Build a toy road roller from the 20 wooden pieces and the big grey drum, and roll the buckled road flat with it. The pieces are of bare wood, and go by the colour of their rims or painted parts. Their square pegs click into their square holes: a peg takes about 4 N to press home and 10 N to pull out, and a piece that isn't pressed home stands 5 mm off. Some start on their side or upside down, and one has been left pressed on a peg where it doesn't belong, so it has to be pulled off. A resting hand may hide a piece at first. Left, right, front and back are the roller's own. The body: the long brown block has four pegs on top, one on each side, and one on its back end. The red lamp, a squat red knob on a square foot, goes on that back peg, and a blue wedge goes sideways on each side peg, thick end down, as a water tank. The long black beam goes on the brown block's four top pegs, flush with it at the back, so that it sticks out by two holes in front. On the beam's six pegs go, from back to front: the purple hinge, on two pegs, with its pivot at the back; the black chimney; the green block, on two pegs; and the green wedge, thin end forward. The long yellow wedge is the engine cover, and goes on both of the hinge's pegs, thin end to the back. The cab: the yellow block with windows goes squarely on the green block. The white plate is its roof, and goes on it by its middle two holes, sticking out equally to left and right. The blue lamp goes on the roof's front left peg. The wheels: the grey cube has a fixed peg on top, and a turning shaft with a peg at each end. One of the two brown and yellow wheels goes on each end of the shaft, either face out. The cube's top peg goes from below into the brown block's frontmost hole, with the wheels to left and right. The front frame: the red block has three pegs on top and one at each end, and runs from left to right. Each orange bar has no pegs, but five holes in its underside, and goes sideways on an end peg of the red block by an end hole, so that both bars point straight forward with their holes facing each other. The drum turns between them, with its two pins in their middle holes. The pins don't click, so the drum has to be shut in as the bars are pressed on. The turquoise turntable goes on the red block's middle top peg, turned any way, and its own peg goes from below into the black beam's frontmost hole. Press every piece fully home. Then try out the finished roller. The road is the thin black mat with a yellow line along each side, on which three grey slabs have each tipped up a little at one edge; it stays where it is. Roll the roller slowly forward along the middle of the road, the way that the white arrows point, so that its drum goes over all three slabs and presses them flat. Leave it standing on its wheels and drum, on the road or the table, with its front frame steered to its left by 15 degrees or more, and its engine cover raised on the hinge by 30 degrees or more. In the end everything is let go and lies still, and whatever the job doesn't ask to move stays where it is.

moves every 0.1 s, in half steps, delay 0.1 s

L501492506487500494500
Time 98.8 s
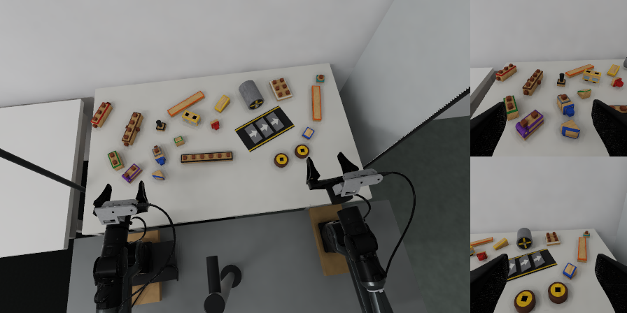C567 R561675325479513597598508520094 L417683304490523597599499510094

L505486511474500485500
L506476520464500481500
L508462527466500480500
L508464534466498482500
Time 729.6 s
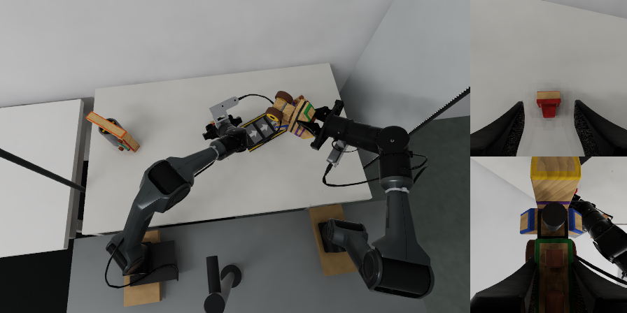C567 R543659348428545553449519416031 L477713372465571562587500550055

L489534517
L492528512
L492528512
L492528512
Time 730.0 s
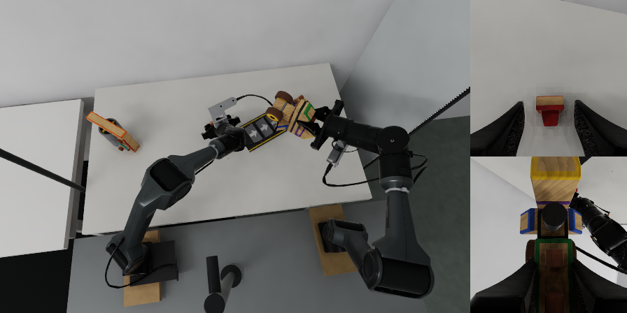C567 R543659348428545553449519416031 L476716374465570562587500550055

L491528513
L493524510
L493520510
L494516508
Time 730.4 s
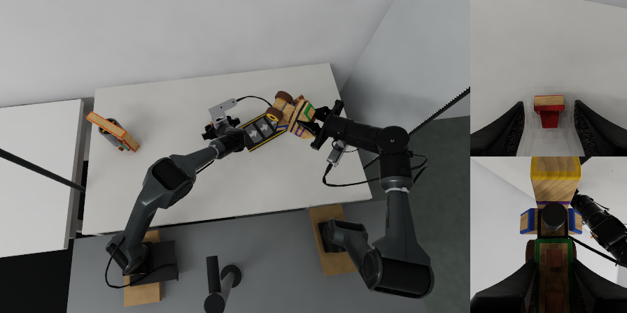C567 R543659348428545553449519416031 L476719375465571562587500549055

L494514508
L496512507
L496510507
L496510507
L496510507499496497460
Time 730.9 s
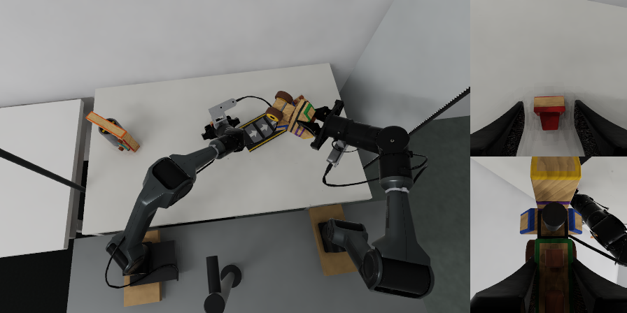C567 R543659348428545553449519416031 L476719375465571562587500549055

L497508505498496499460
L501504503501498498460
L500502500500498500471
L498502499498498499471
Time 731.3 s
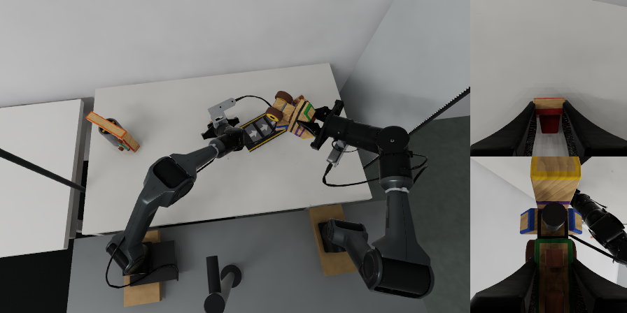C567 R543659348428545553449519416031 L475720376465571561587500550030

L498502499500500500471
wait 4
R516512508504500486490 L499472502498504499490
R531524515512500472490 L501442506498508499490
R531524515510500473490 L501442506498508499490
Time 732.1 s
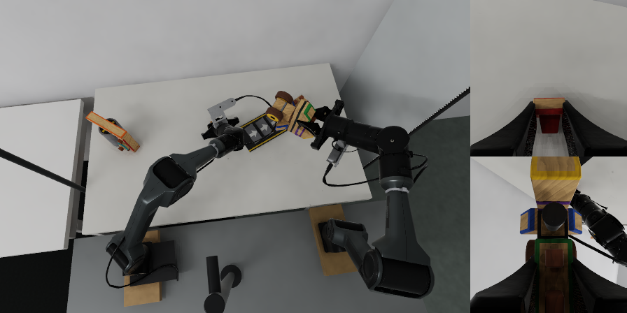C567 R544659348429546553450521416031 L475720376465571561587500550030

R540528519513502466490 L507450514499522494490
R546530521515500459490 L512462522500532493490
R553532525518500454490 L515472524498544492490
R559530527521500449490 L519478522499548490490
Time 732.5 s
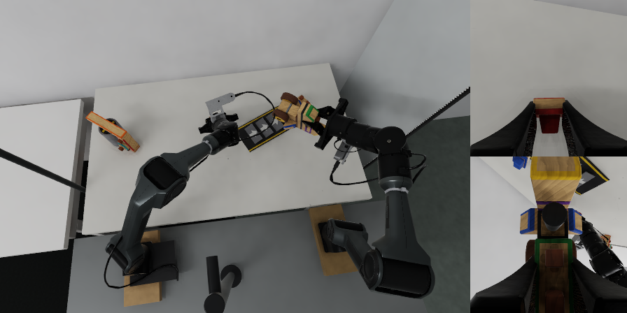C567 R550664351438554557456536418031 L475714378475573563593499537030

R561526528521498449490 L522480517502550489490
R563520527521498447490 L527478513503552488490
R565514529522496445490 L531476508506552487490
R567512530522496445490 L533472505509552487490
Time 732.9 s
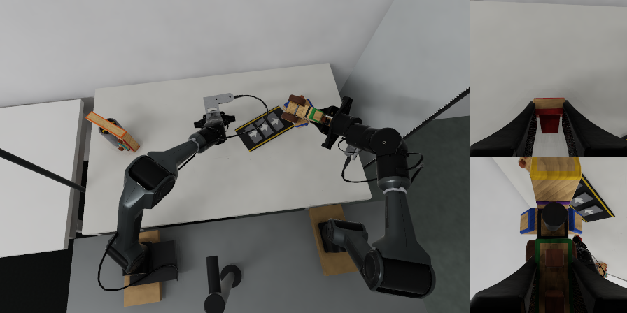C567 R557667354449561561469552421031 L476714380494575566599496513030

R567508530523496443490 L534470499510552485490
R567504530524496442490 L538466494510552485490
R566498531524494442490 L539462488511552483490
R567492532525494440490 L541458482513552480490
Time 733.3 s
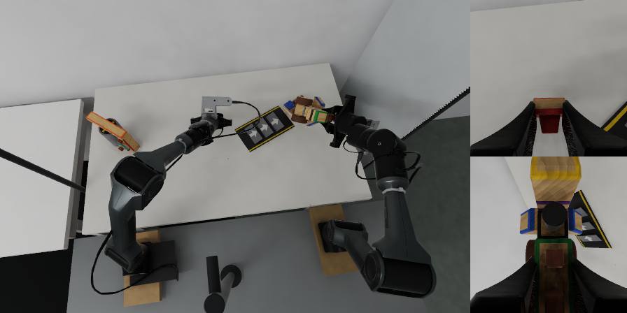C567 R563670356461566564486564425031 L477713378514574566599493486030

R566484534526492438490 L543454475515550477490
R566480534526492438490 L543450471517548475490
R563476535528492439490 L544444467519548474490
R563472535529492438490 L541438463520548473490
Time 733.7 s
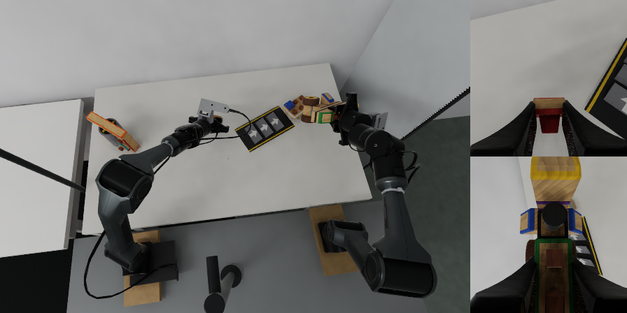C567 R569670359472569567507571430031 L479710373535569563591489461030

R561466535529490435490 L542432458523546469490
R558460536529490435490 L541428455523544465490
R555454536531488434490 L540424450526542464490
R552450537531488434490 L540420447527542463490
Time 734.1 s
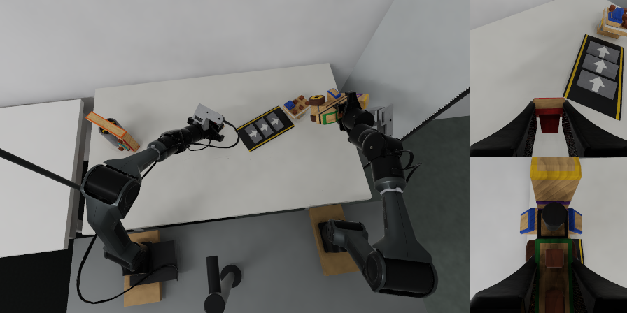C567 R573670360482569569526572435031 L481705366552562558580487442030

R550446537531486434490 L536412442528540461490
R547442538533486436490 L534408441529538459490
R542436538534484434490 L529404438530536458490
R538434537534484434490 L526400436531534456490
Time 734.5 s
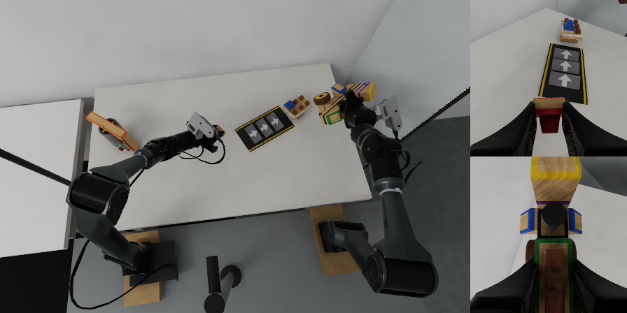C567 R577669363491568573548567444031 L482698356570550551564488424030

R533430536534484434490 L521396435533530454490
R526428536535484437490 L517396437534528453490
R523432534531486449490 L514410457526518457490
R518430531532486452490 L533418486517510463490
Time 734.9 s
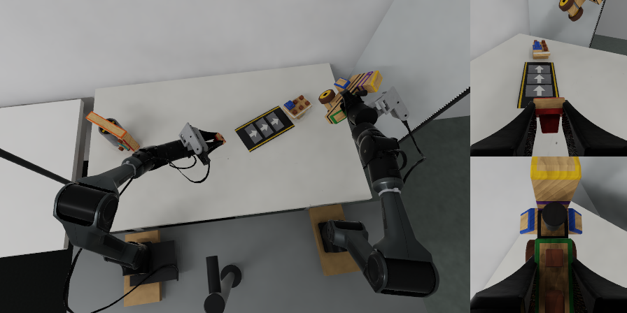C567 R580666365499565576567557453031 L483689344583535543548493412030

R515430532532486452490 L547426509509502468490
R515430532533488454490 L553430518505500470490
R515432529531490460490 L544436520503498471490
R509428530531486456490 L528444519502496472490
